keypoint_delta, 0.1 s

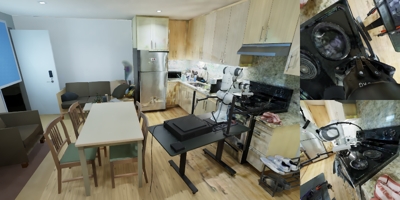R 1402 775 2152, 3 100 -5, -98 4 21, 0. Camera 899, 0 32 95, 100 0 0

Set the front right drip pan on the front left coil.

R516496499537499489458501504
